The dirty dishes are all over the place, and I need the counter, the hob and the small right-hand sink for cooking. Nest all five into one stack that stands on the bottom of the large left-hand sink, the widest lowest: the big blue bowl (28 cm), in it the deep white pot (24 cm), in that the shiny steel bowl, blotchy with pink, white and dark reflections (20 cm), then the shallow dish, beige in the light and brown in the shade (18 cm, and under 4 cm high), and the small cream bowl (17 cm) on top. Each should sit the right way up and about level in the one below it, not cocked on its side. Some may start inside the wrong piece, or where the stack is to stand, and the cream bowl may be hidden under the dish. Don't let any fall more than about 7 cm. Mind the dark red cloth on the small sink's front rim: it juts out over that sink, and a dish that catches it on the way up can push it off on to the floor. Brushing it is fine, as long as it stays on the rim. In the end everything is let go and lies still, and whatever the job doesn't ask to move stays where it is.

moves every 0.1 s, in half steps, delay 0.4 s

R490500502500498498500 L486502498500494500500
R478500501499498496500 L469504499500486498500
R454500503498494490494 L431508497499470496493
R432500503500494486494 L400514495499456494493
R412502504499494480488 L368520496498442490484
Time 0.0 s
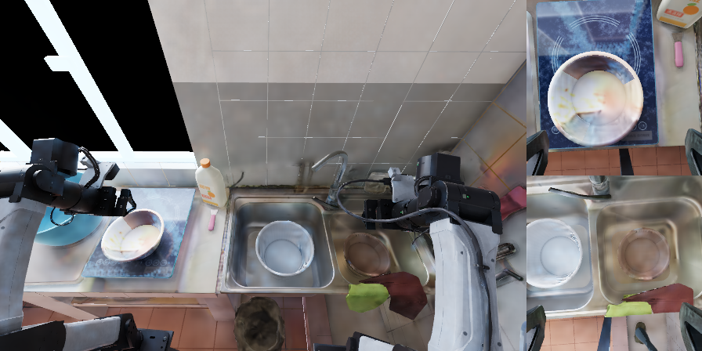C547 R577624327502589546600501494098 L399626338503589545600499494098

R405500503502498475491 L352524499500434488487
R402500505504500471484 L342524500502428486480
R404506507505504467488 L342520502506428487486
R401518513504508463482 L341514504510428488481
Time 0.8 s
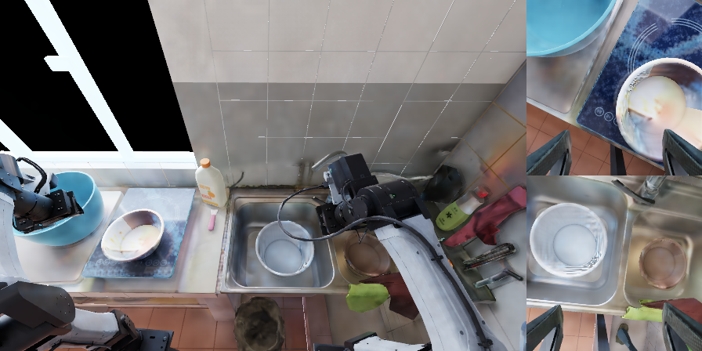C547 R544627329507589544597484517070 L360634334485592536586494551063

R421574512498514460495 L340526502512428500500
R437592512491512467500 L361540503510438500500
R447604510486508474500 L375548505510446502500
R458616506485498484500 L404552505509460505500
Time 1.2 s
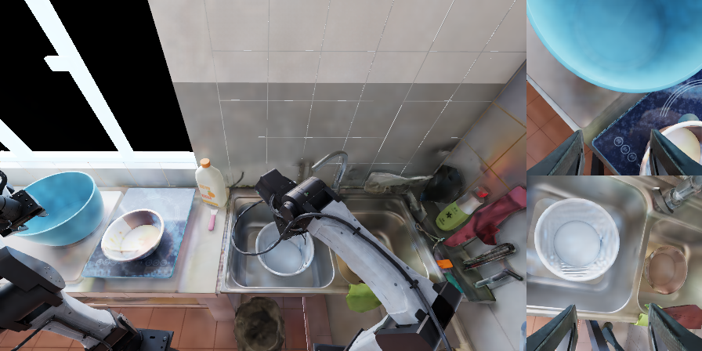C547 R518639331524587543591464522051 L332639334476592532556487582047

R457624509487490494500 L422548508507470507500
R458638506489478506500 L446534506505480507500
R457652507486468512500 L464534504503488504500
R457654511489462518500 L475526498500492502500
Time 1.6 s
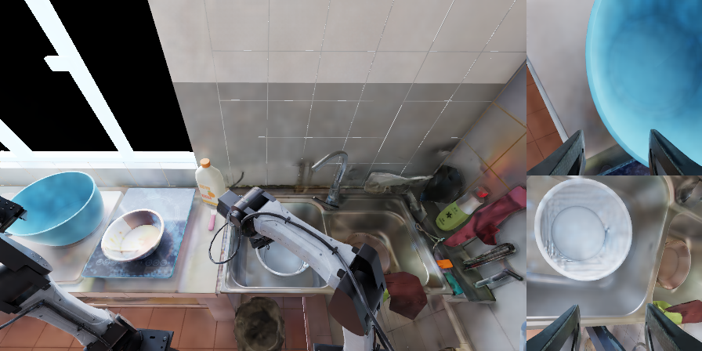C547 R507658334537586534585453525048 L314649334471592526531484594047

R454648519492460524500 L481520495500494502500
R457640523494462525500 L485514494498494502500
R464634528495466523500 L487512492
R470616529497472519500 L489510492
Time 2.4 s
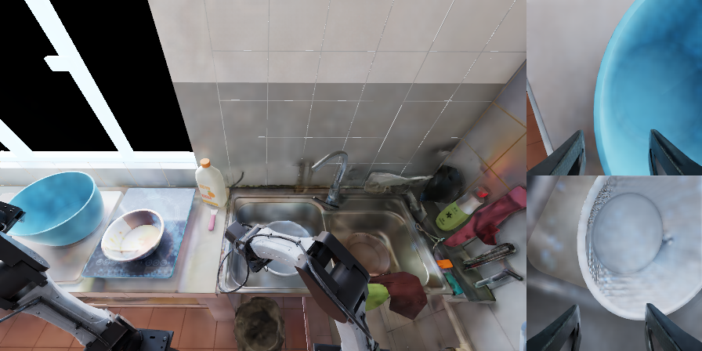C547 R501702333519594529579468552048 L308653336466590527526482595047

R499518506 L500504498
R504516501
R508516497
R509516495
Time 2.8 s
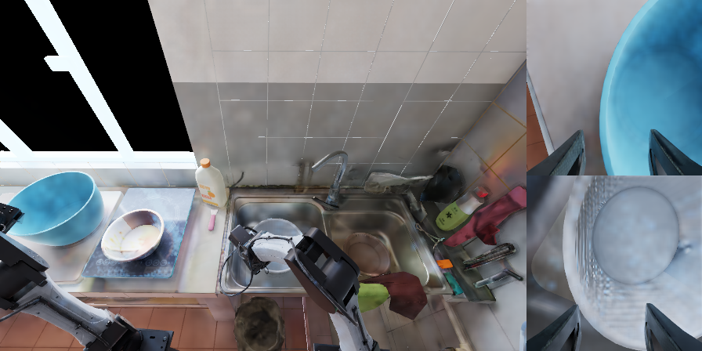C547 R498709336512594531578472556048 L307654335465590526524482595047

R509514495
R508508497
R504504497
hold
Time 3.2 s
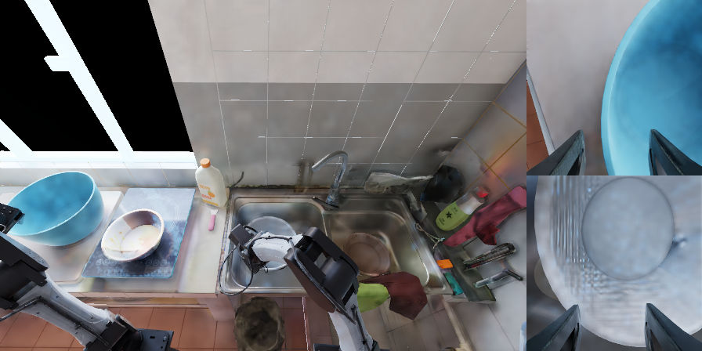C547 R498710337510594532577472557048 L307655335465590525524483596047

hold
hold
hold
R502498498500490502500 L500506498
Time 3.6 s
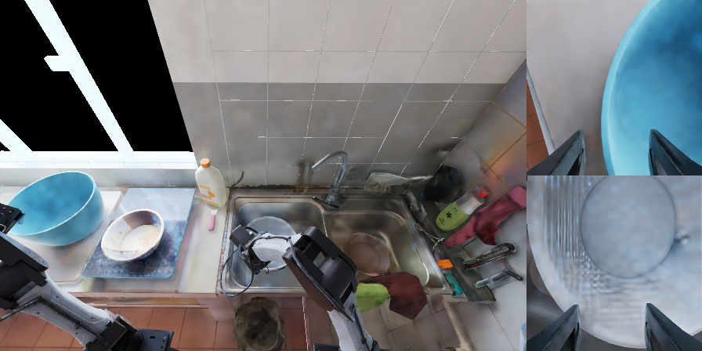C547 R499711336511595531577472558048 L307655335465590525524483596047

R503498495499480504500 L497514496
R507496491495456509500 L495526497
R503484493494434515500 L492532499502500500500
R508486485490408516500 L486534504
R509486478490388516500 L483532509
R499496482497390517500 L484526513505502503500
R490504487503396518500 L488518512504504501500
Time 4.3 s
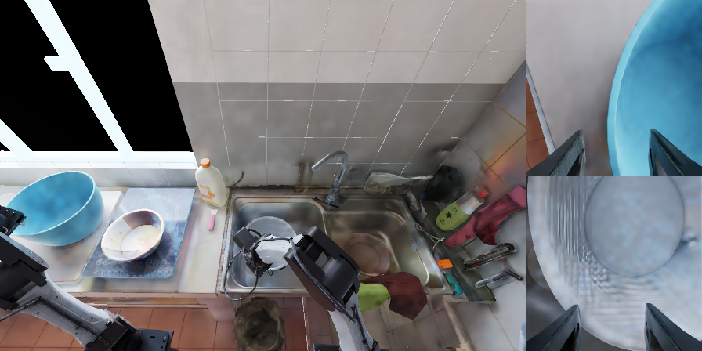C547 R501713334504596529567476570048 L307659333467591524523483596047

R472510500509422521500 L492506511504504501500
R463516512513444520500 L495500509
R462520518513466516500 L497498509
R468530517508480511500 L499498508
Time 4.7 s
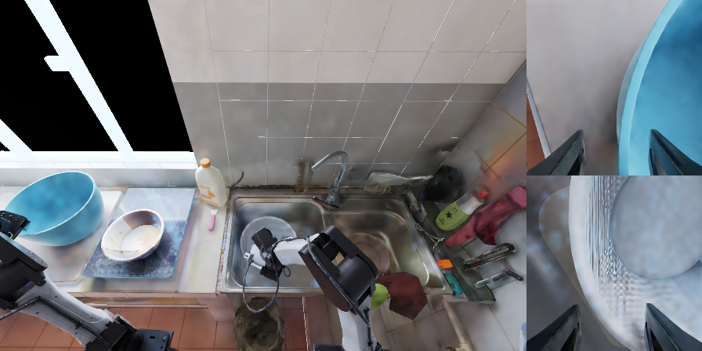C547 R508717329493598518534485593048 L305664333467591524522483596047

R476522514505488509500 L501498508504504501460
R478512514504494510500 L501500506502504502460
R478498514505496509500 L501500506502504500475
R479492511504498510500 L502500502500502500493
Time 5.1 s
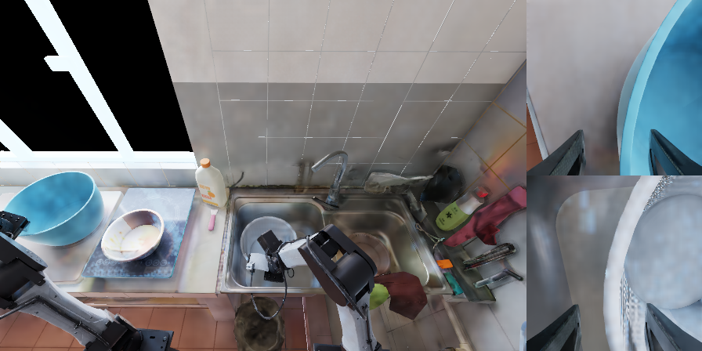C547 R506721329482597517509484598048 L304664334466591524522483596047

R481490511503498508500 L502498502502502500494
R483492509501498506500 L502498502502502500494
R485492508501498506500 L502500502
R485492508501498506500
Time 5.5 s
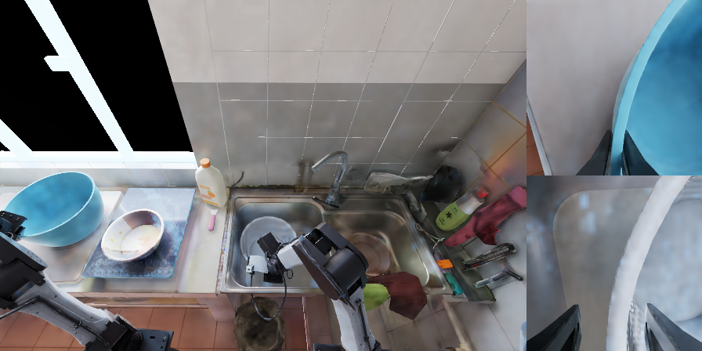C547 R505725330481597518507483598048 L304664334465590525523482596007

R485492508503498506460
R487492510503498506460 L505498503
R489492510503500504473 L505498503
R496496499498502502489 L505498503
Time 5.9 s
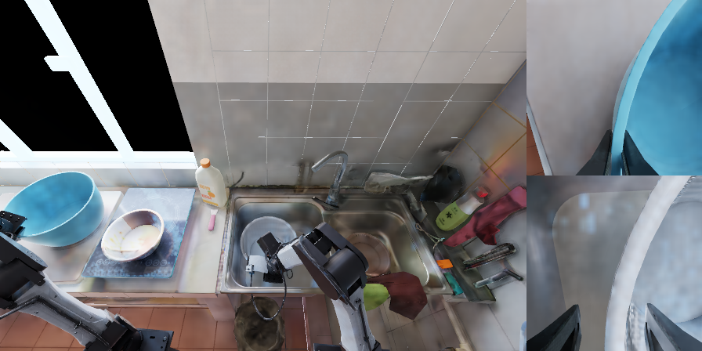C547 R504725330480596518507483598048 L304664334465590525523482596007

R496498499496502503489 L504498501
R496498499496502503489 L504500501
R496498499 L505498503
R497498496 L503498504
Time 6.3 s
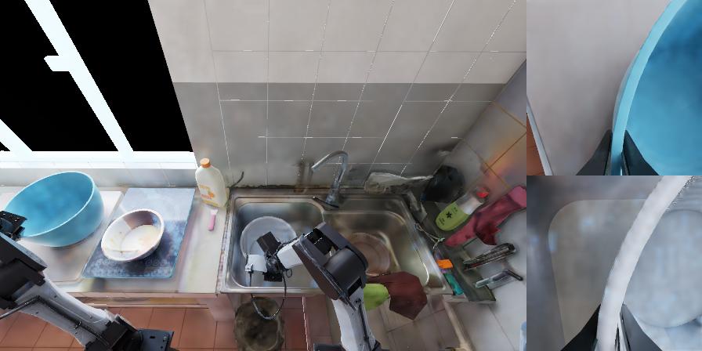C547 R503724331478596519504481598011 L304664334465590525523482596007

R499500494
R499500494
R497494496498502502490
R497488496500502502490
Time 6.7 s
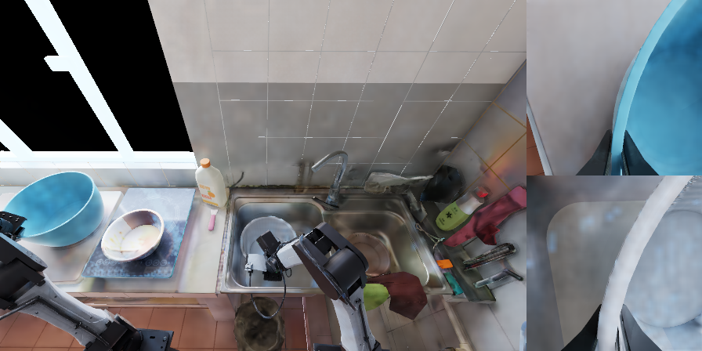C547 R503724332478596520505481598011 L304664334465590525524482596007

R499474496504502501490
R500460498510500500490
R504442501516500500490
R510430502520498499491
R514420502522496497491
R514410512528494496492
R506390527536494496492
R500374540542494499492
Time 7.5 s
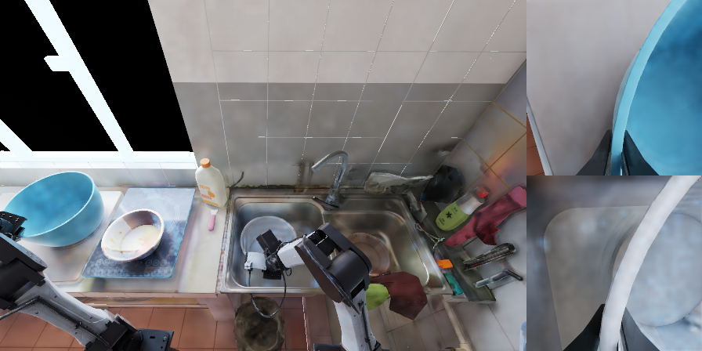C547 R503721332477595522506479598009 L304664334465590525524482596007

R493360546544496499492
R488346554549498501492
R475324575555500504492
R465308590560502509492
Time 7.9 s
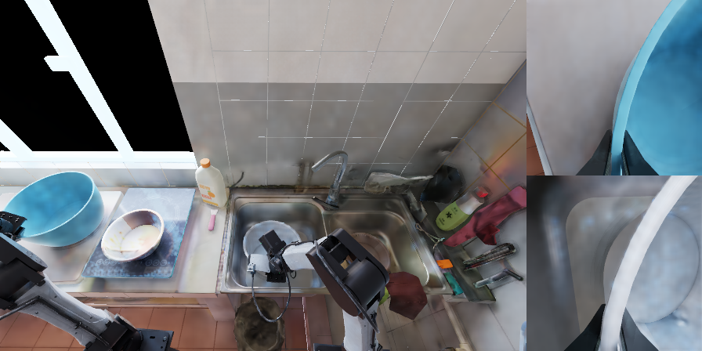C547 R506715327479596518505483598009 L304664334465590525524482596007

R459298601564502510492
R456292608566502510492
R462290605566502510492
R469290598562504509492
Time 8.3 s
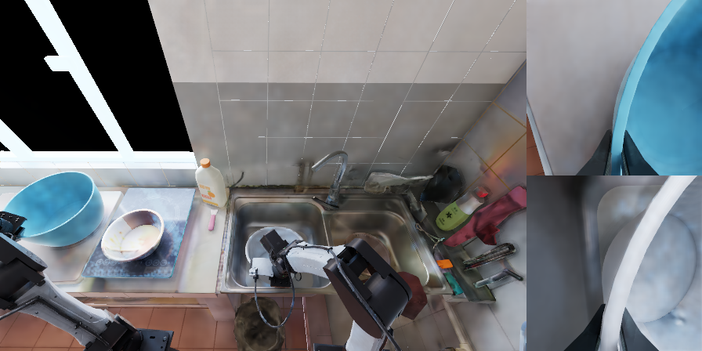C547 R509706319484598510503490599009 L304664334465590525524482596006

R478300590560504507492
R485310583560504507492
R488332579560502507492
R490348576560502507492
